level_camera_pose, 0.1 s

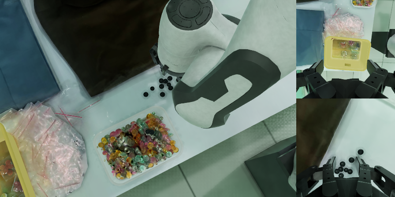R 62 836 263, 0 100 0, 79 0 -62, 40. L -302 541 47, 1 100 -1, 49 -1 -87, 85. Camera 854, 0 97 24, 100 0 0
R516709316500600500579500438040 L425635262501600499549499413085

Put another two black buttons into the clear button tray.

R516708315500600500579500438000
